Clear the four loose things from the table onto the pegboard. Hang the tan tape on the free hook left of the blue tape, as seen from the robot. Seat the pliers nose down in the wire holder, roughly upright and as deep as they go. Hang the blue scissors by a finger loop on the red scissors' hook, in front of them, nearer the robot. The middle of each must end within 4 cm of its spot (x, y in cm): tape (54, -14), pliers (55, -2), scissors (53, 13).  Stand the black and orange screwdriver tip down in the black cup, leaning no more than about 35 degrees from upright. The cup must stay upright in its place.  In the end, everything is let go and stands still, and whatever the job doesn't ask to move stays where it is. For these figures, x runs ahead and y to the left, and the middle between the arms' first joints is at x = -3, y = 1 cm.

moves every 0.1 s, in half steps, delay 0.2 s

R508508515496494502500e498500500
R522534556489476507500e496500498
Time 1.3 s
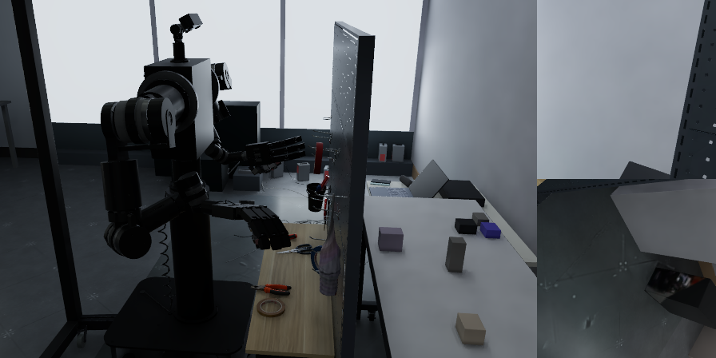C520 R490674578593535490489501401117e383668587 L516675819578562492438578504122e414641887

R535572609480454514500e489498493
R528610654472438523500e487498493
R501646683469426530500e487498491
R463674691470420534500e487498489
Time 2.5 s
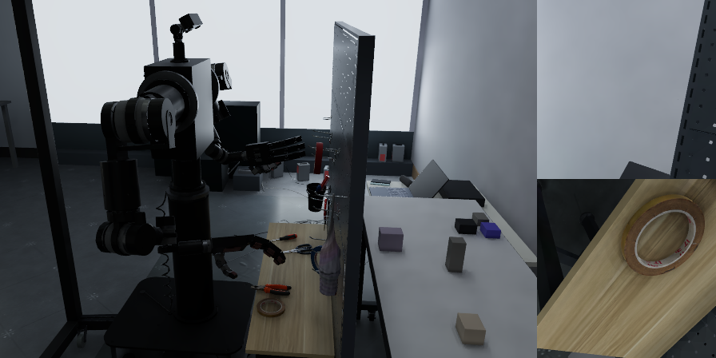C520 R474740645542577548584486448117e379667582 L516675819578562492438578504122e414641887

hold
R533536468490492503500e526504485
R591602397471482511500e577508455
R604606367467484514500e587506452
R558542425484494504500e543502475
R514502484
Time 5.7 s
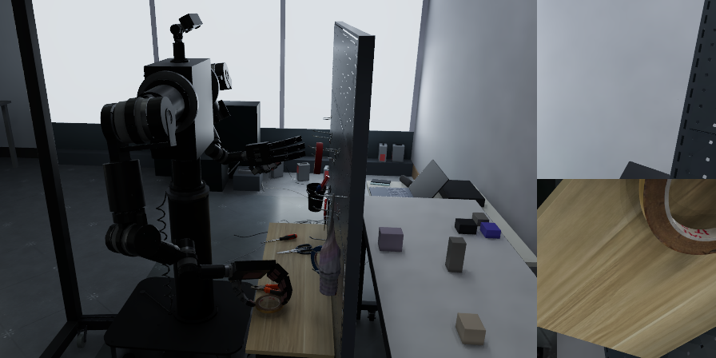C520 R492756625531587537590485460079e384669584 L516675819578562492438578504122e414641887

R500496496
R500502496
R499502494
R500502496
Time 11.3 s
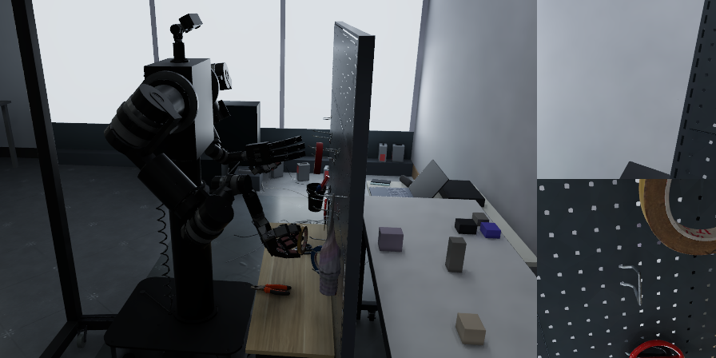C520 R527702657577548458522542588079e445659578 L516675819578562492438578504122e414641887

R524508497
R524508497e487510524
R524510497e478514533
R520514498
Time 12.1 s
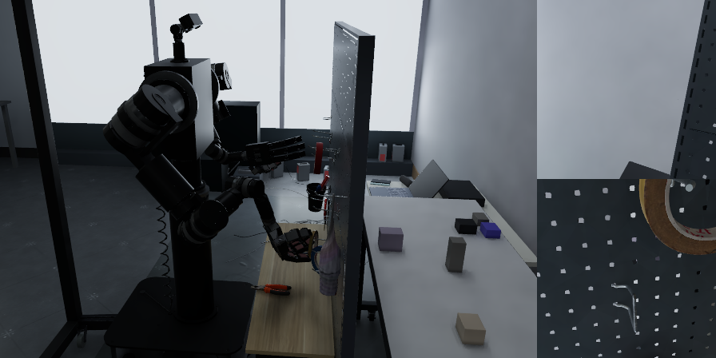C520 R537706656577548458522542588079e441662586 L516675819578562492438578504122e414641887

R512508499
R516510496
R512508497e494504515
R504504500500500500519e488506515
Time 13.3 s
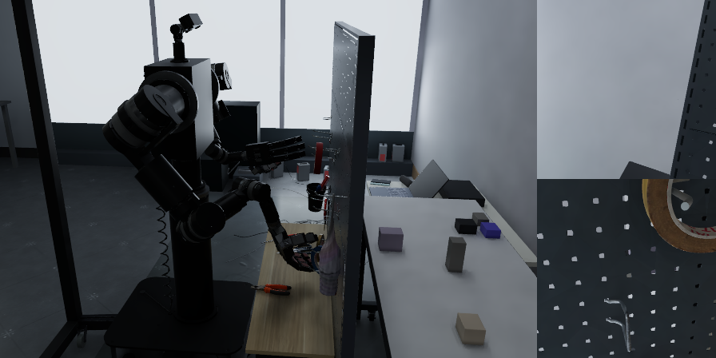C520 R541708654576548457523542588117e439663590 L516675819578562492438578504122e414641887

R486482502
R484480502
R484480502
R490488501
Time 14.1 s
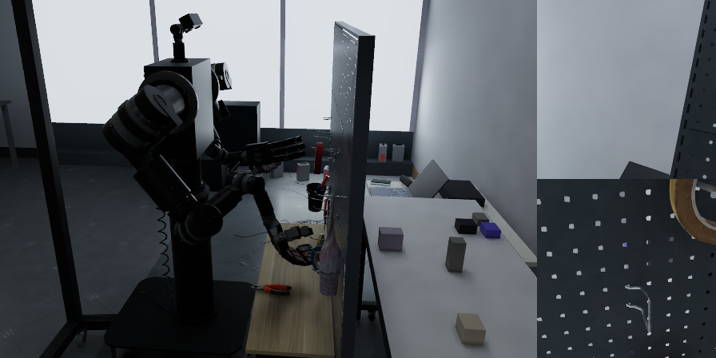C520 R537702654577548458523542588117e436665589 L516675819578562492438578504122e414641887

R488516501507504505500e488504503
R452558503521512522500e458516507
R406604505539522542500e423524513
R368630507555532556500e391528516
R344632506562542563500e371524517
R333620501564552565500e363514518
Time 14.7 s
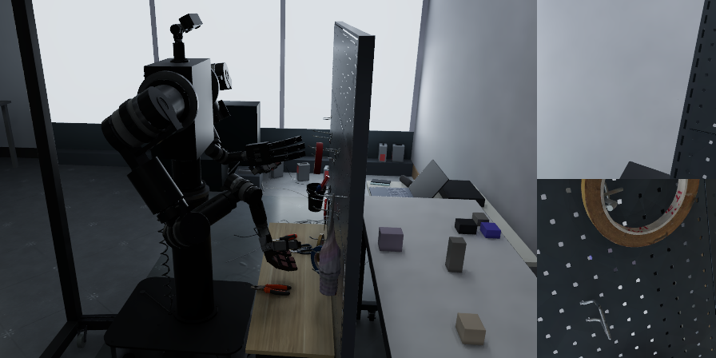C520 R522718656557573463526526593117e424668591 L516675819578562492438578504122e414641887

R336600495559554560500e365502515
R357576486548552551500e383494511
R391552482535542540500e410490508
R438528487521526522500e448492506
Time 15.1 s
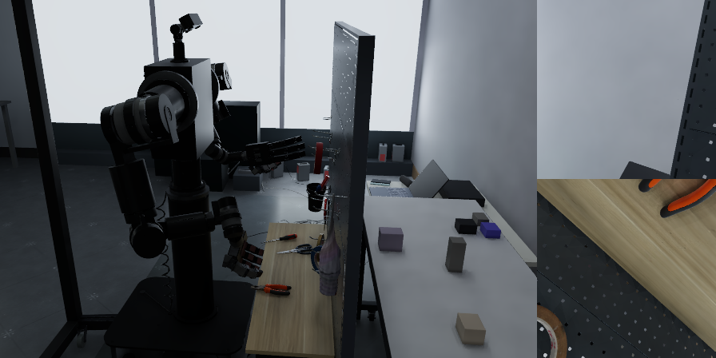C520 R488741656506600493555502583117e397670594 L516675819578562492438578504122e414641887

R477510495507510507500e480496502
R494502499
hold
hold
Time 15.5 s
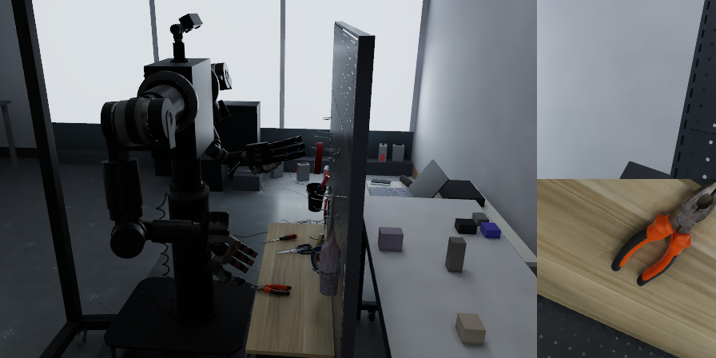C520 R476747654492599507568501573117e387669595 L516675819578562492438578504122e414641887

hold
R508504503502498500500e512502497
R529512509509498495500e535506486
R557518508517498490500e559508473
R578520495519500490500e577506465
R590514478515506488500e579502465
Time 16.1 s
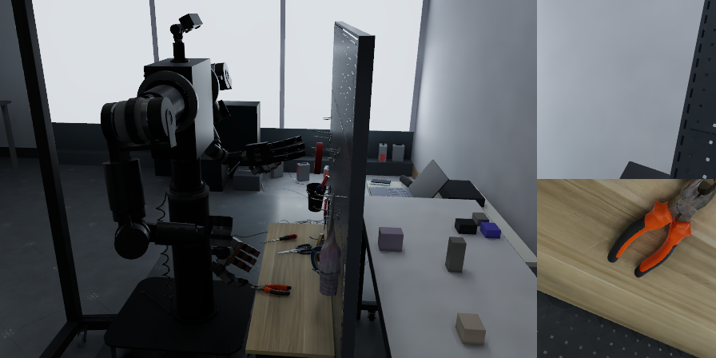C520 R481748655495599512567494574117e391669593 L516675819578562492438578504122e414641887

R583508466511510489500e565498470
R555504474507508493500e540498481
R521502488e517498492
R504500498
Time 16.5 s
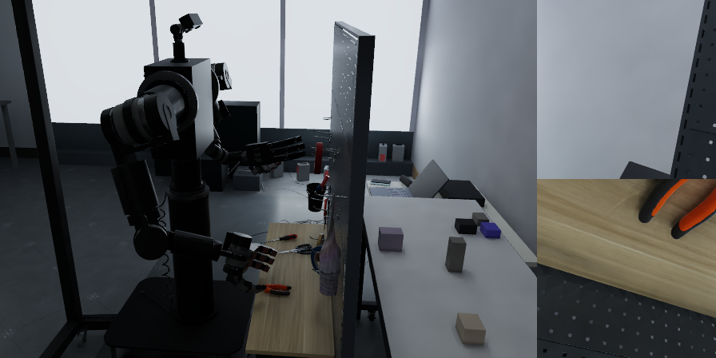C520 R498751651504597523569480570117e405670587 L516675819578562492438578504122e414641887

R500500500
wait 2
R509502505500500500487
R517504510498500500487
R521506512498500500488
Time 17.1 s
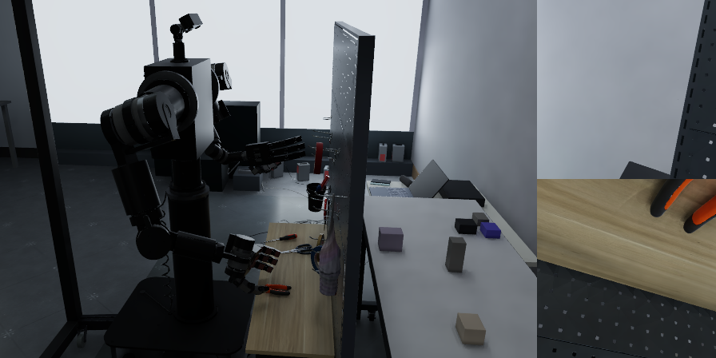C520 R500751650505597524569480569110e408670586 L516675819578562492438578504122e414641887

R522510514500500498487
R521514512500502498489
R519514512500502500487
R513510509
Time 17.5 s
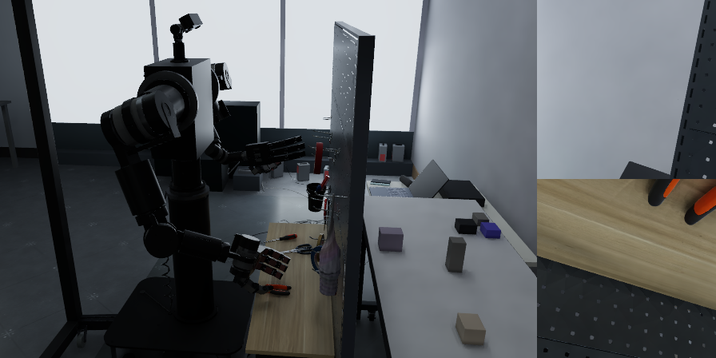C520 R504753653506597523570480569085e413669589 L516675819578562492438578504122e414641887

R504516504
R500524500
R500516500
R500508502
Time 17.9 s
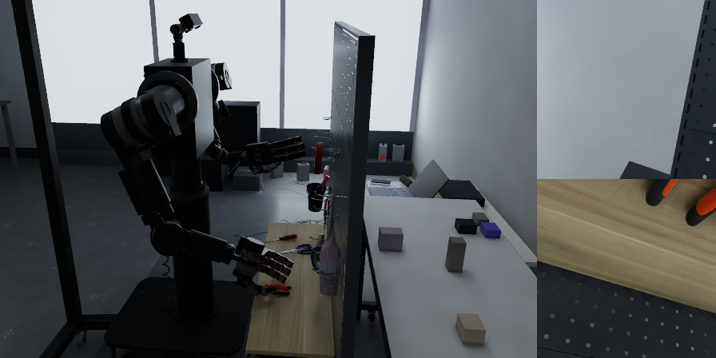C520 R506757654506597523570480569079e417669591 L516675819578562492438578504122e414641887

R500506502
R500508504500500500492
R500510504500500500492
R502508504500500502495
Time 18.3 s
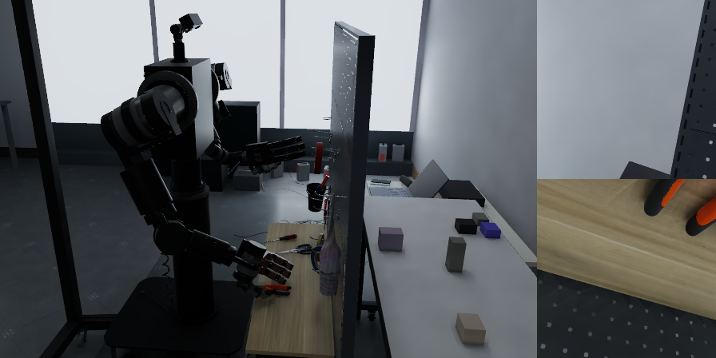C520 R506759654506597523570480569075e419669592 L516675819578562492438578504122e414641887

R502506504500500502494
R500504504
R498502504
R500500502507508505500
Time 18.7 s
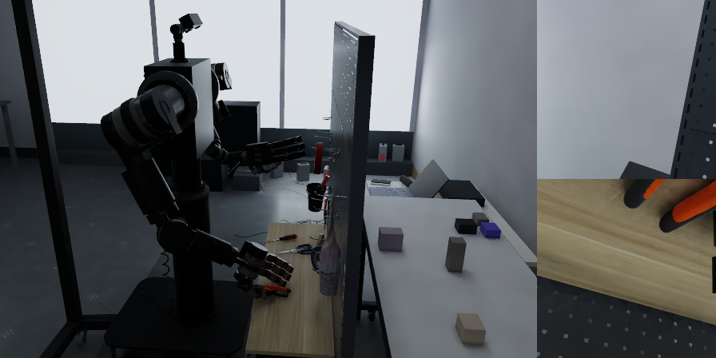C520 R507761655505597523570480569065e421668594 L516675819578562492438578504122e414641887

R500500500513516511500
R500502498515518512500
R500502498514520513500
R500502498514520513500
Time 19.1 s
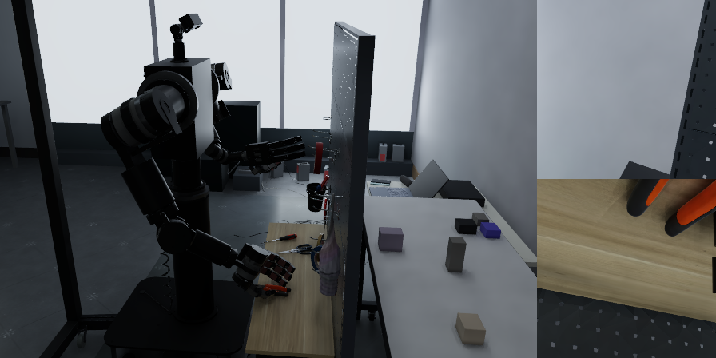C520 R507761655502596529576480561065e421668594 L516675819578562492438578504122e414641887

R498502498515518512500
R500502498514518515500
R500502498514518513500
R498502498509510505494
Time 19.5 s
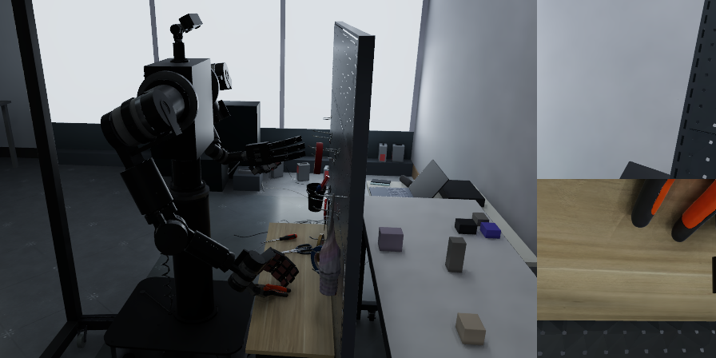C520 R507761655498592539586482547065e420668596 L516675819578562492438578504122e414641887

R498504498502502502494
R500502500500500502493
R500500502500500500493
R500500502500500500493
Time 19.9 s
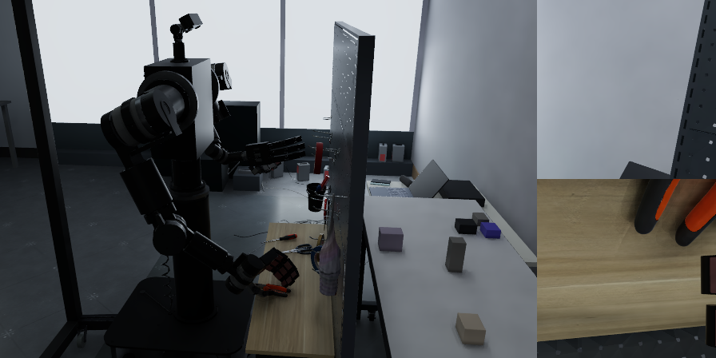C520 R507762654496590544590484541055e419668596 L516675819578562492438578504122e414641887

R502500502500500500493
R502498500
hold
R500494500
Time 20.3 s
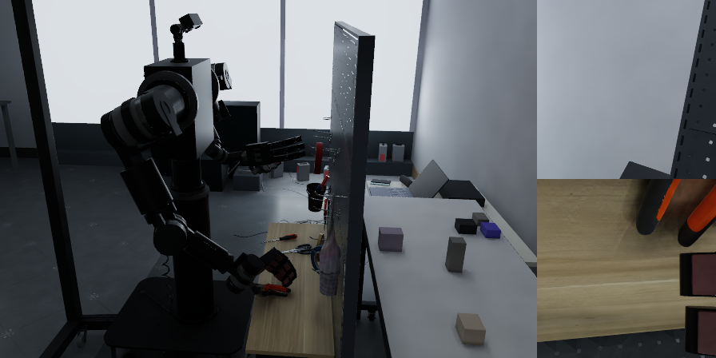C520 R507762654496590544590484541044e419668596 L516675819578562492438578504122e414641887

R500490500
R500482500
R500476500
R500474500
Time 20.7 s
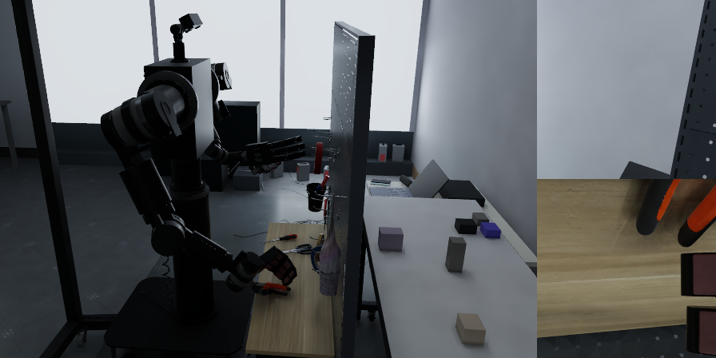C520 R507760655496590544590484541044e417669596 L516675819578562492438578504122e414641887

R500474500
R500482500
R500494500
hold
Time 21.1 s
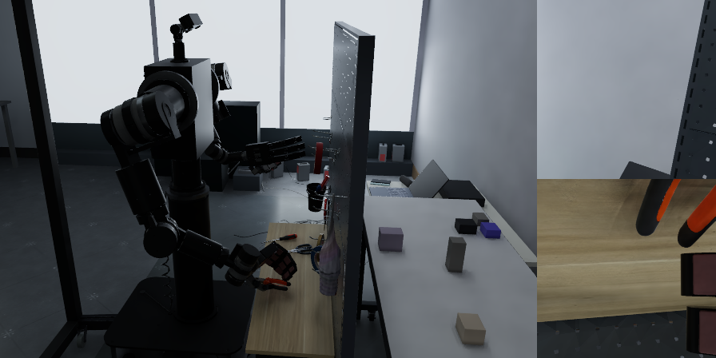C520 R507755655496590544590484541044e412670595 L516675819578562492438578504122e414641887

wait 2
R506496501498500498500e500500502
R517484508495498489500e501500506
R532470518491494477500e501500512
R545454527486492467500e502500518
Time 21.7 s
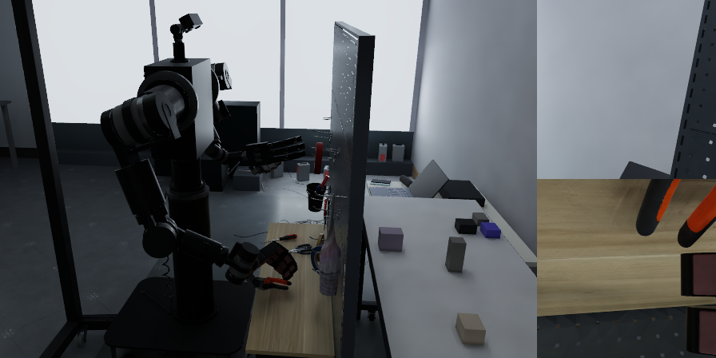C520 R508753655499590543589482541044e412670595 L516675819578562492438578504122e414641887

R556436534483492458500e501500522
R563420541482492450500e501500526
R566402547480490446500e501498530
R562386551477490442500e501498530
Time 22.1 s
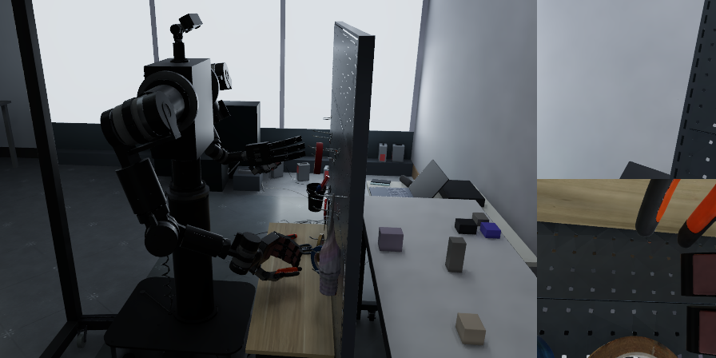C520 R519741661524592532578462550044e412670599 L516675819578562492438578504122e414641887

R558370554477492436500e500498532
R551362555477494436500e500496534
R540356552477496436500e500496532
R528354551479498438500e500496532
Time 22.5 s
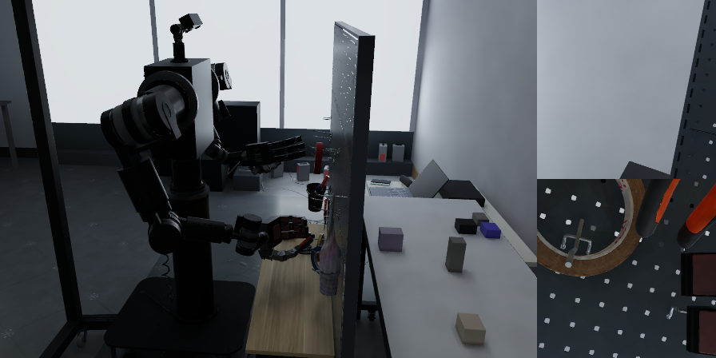C520 R533714672563575519551441563044e412669606 L516675819578562492438578504122e414641887

R517362546481498444500e499496530
R509372541482500448500e501496528
R504388532485502453500e501496524
R497408527488502463500e500496518
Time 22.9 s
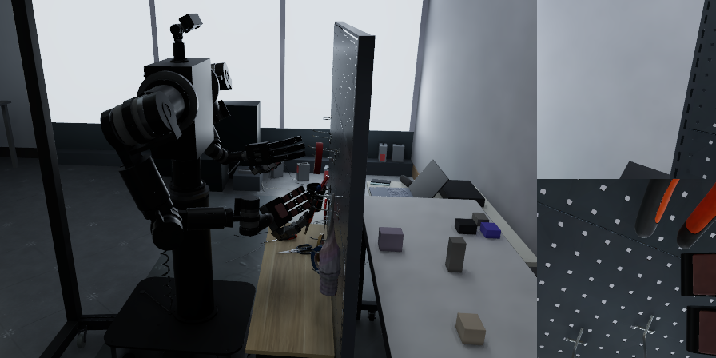C520 R538683682591540510520437575044e412668612 L516675819578562492438578504122e414641887

R496432519491502473500e500498514
R497462512494500485500e501498508
R500488504e500500502
hold
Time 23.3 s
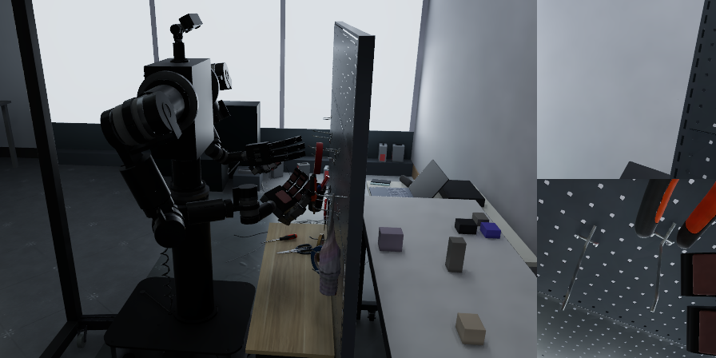C520 R538665687598516506505441580044e412667616 L516675819578562492438578504122e414641887

hold
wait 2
R512500499502500498500
R522502499502498498500
R518502498
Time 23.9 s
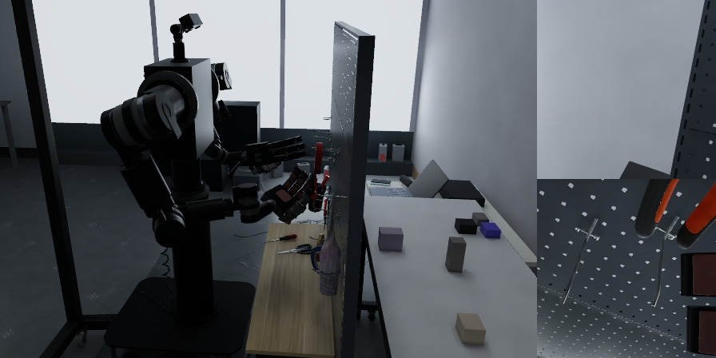C520 R539664688599515506504441581044e413667616 L516675819578562492438578504122e414641887

R518502498502498498500
R524504499504498496500
R520504498
R518506498
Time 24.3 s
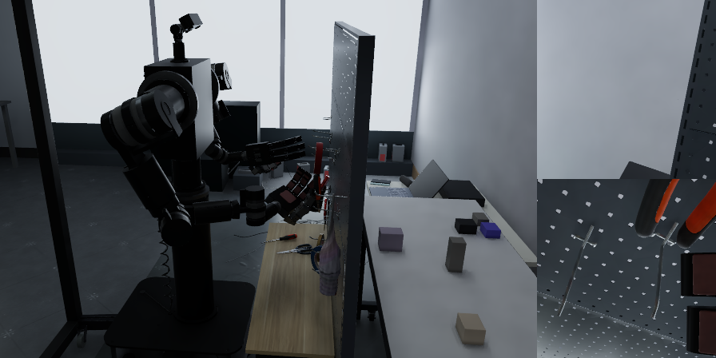C520 R543665688599513508501440580044e419667615 L516675819578562492438578504122e414641887

R522508498
R516504498
R514510498
R516520496
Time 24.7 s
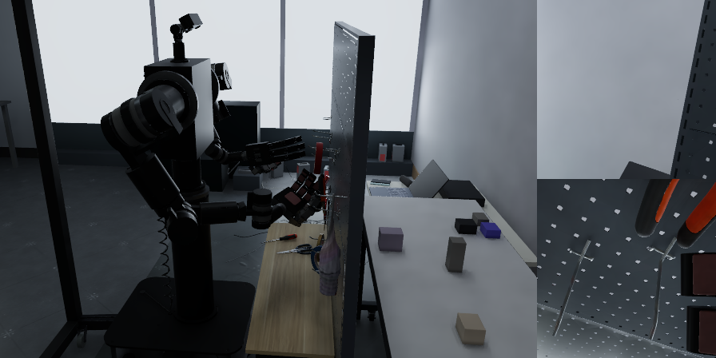C520 R547666687599512508501439579044e424665615 L516675819578562492438578504122e414641887

R510512497
R506514497
R508524497
R506516499
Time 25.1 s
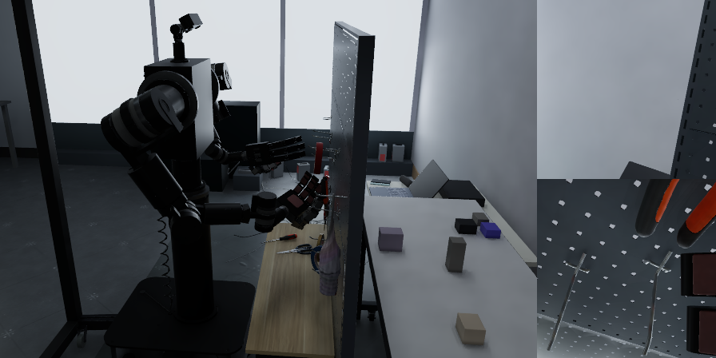C520 R549669687599512508501439579044e427665615 L516675819578562492438578504122e414641887

R504516500
R504524498
R504518498
R502516498
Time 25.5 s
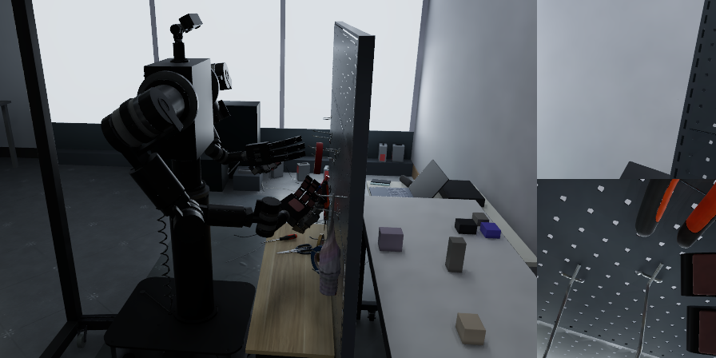C520 R550674686599512508500439579044e430664616 L516675819578562492438578504122e414641887

R502524498
R504518498
R504518498
R504524498
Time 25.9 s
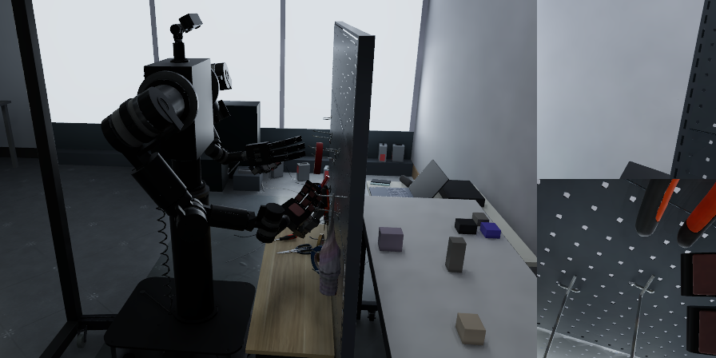C520 R551678686599512508501439579044e432663616 L516675819578562492438578504122e414641887

R504516498
R502516498
R502524498
R504518500
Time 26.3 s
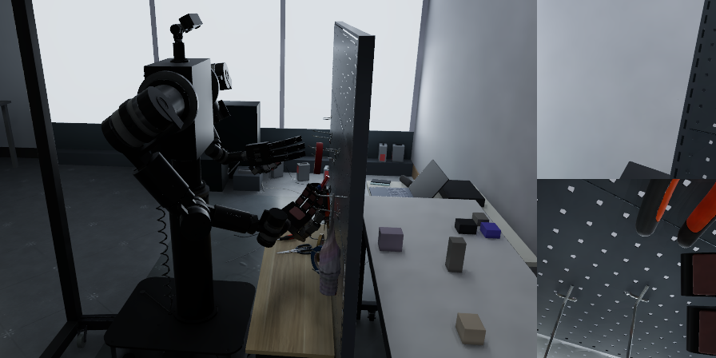C520 R551682685599512508501439579044e435662616 L516675819578562492438578504122e414641887

R502506500500500500516
R500502498500500500516
R500502496500500500520
R500500496500500500515
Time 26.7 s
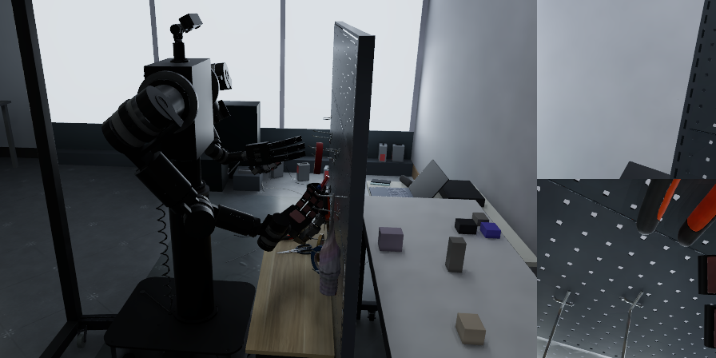C520 R552685685599512508501439579060e438660616 L516675819578562492438578504122e414641887

R499500494
R499502494
R492502499
R484500502
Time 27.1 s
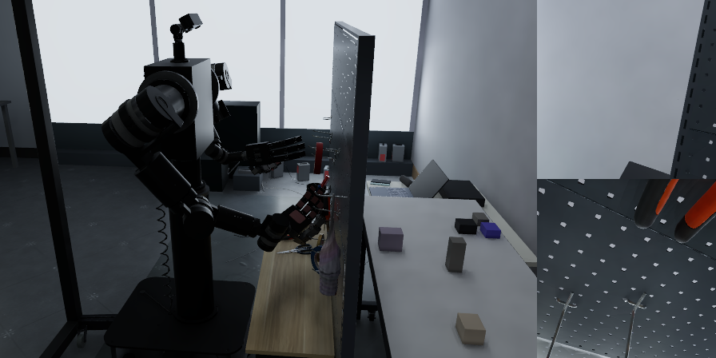C520 R551685684599512508500439579074e437661616 L516675819578562492438578504122e414641887

R482500502e479512488
R482502502e483512488
R484502502
R490500501
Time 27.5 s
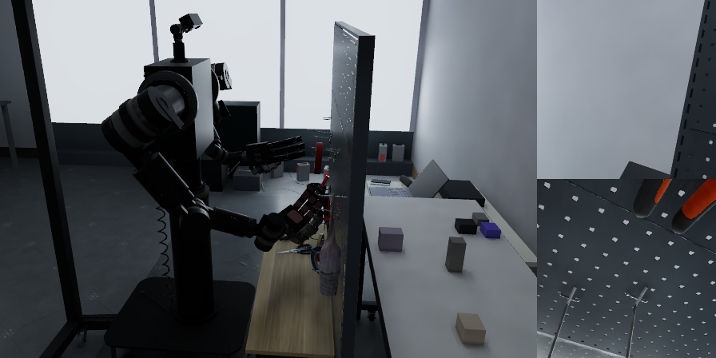C520 R549685684599512508501439579074e434663615 L516675819578562492438578504122e414641887

R486492502
R482486502
R488478501
R494474499
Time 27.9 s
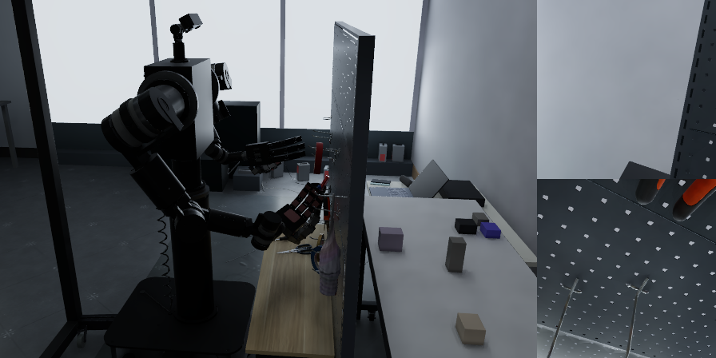C520 R546684685599512508501439579074e430664614 L516675819578562492438578504122e414641887

R496484500
R498494500
hold
hold
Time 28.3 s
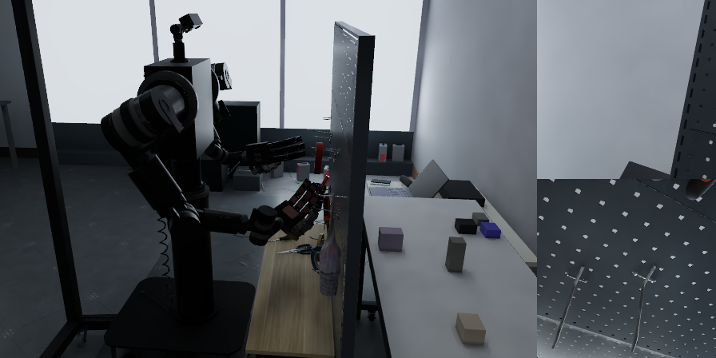C520 R544680685599512508501439579074e426666613 L516675819578562492438578504122e414641887

hold
R477512491498496500500e482508486
R424534468490484503500e440520454
R384554455483476508500e410524434
R401546463485482508500e425516446
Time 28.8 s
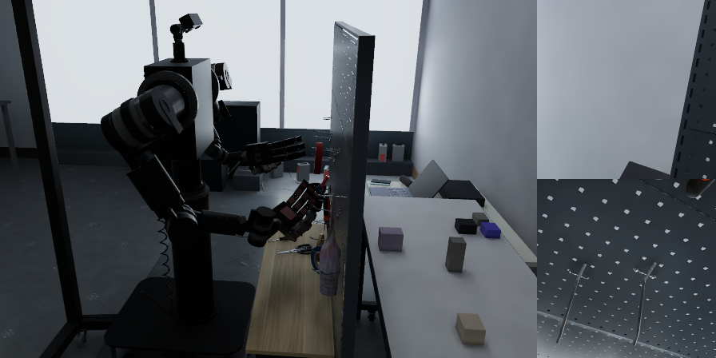C520 R539682683598513512498441580074e423667610 L516675819578562492438578504122e414641887

R458520483492492503500e467506478
R494504497
hold
hold
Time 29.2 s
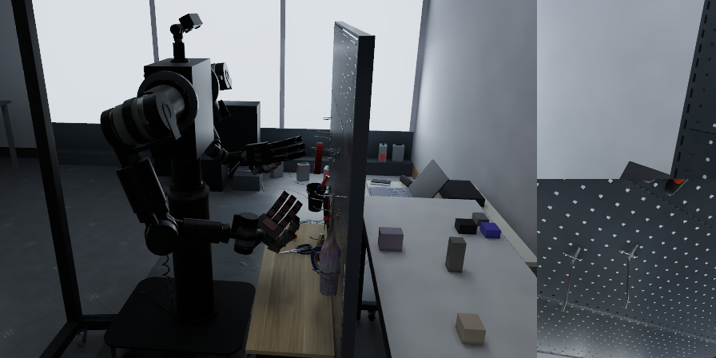C520 R524689677596518521491447584074e410670601 L516675819578562492438578504122e414641887

hold
R485508494494496499500e492502487
R447528476475486495500e470504447
R398552455457474493500e447502403
R360570441445466494500e432492379
R346574437443464496500e428480377
